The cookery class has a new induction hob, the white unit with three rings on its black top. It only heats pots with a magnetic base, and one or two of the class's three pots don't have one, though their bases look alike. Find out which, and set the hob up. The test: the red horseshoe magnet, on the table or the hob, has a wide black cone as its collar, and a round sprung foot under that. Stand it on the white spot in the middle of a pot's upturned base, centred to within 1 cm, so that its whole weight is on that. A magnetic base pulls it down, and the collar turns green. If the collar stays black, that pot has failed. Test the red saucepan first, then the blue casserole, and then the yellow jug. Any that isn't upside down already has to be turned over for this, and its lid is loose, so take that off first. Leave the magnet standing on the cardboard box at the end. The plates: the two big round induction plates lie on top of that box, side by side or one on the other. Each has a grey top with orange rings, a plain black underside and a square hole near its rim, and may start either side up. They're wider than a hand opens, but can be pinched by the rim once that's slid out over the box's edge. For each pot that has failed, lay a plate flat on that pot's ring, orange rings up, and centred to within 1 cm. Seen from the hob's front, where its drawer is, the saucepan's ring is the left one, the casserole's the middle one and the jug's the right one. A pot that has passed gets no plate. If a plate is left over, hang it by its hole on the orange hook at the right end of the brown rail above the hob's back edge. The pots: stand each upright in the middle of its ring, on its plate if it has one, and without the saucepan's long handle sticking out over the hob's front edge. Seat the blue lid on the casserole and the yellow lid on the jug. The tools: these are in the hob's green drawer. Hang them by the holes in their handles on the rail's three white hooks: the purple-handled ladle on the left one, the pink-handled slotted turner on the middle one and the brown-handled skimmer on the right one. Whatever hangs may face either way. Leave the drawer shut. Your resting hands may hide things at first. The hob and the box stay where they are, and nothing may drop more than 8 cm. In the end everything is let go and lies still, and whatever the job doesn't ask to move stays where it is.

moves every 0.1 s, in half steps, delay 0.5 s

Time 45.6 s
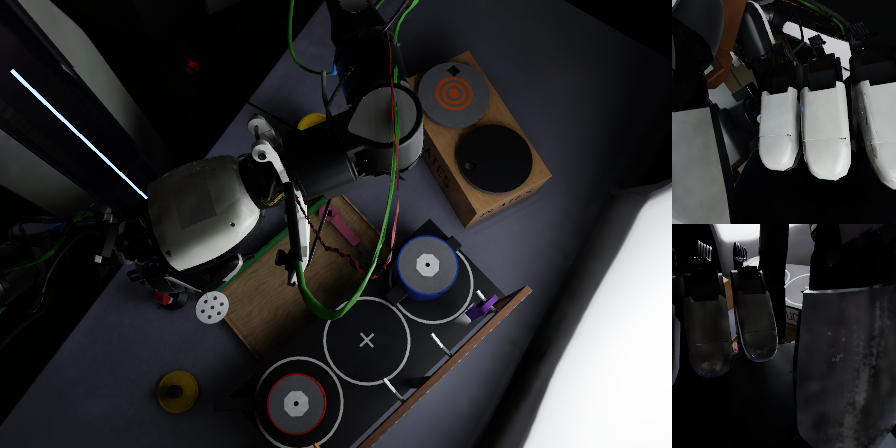C574 R467643276553470421417464458025 L466638282451580534416467456014

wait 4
L500500500500500502531
L500500500500500502531
L500500500500500500522
L504504501501500496514
L504506499501500496509
L504506499500500498507
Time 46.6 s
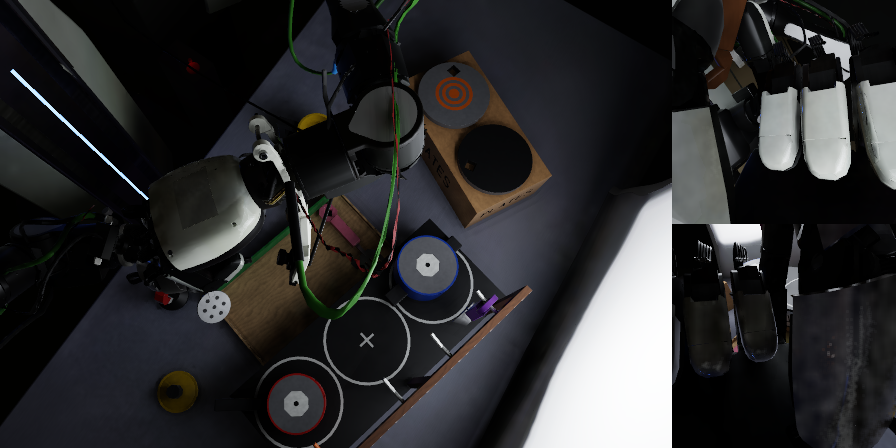C574 R467643276552470420416464459015 L466638282451580534417467456015

L504506501500500498506
L504506501501500496505
L504506501
L508500499
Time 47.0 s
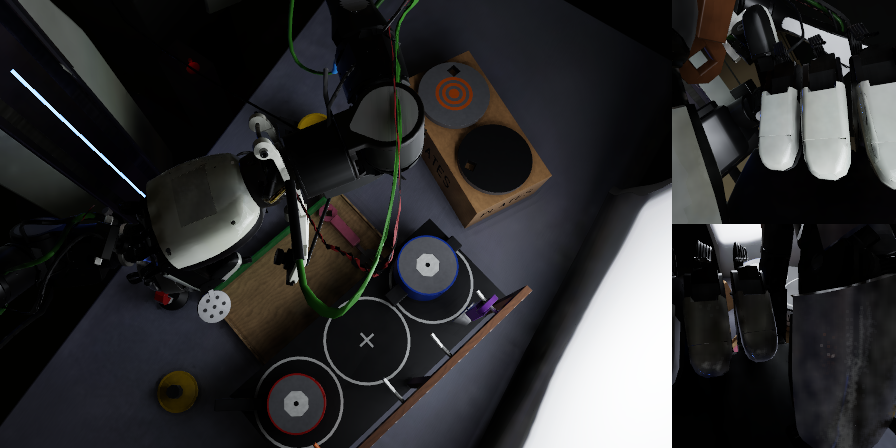C574 R467643276552470420416464459015 L465637282449579534417465456032

L510494498
L517480496
L525468496
L538472514503494492500
L548484533506490487500
L551508552509488483500
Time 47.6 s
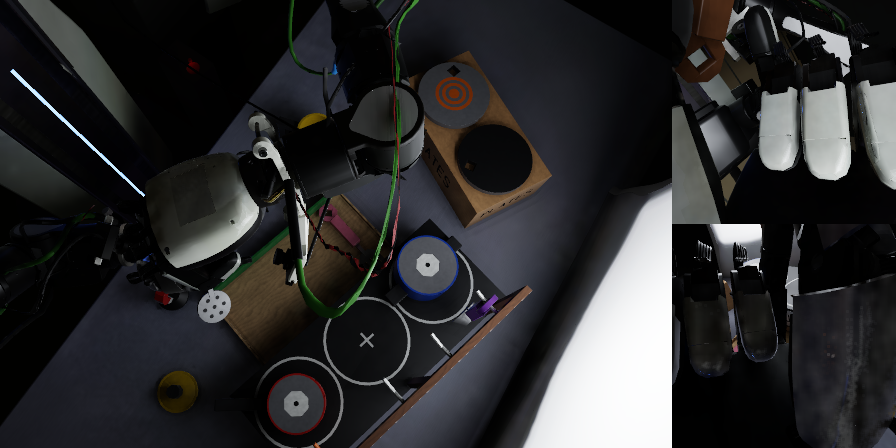C574 R467643276552470420416464459015 L465637282449579534417465457035

L547522562509488481500
L543528565509488481500
L530520543506492487500
R504502499502500500490 L530520543506492487500
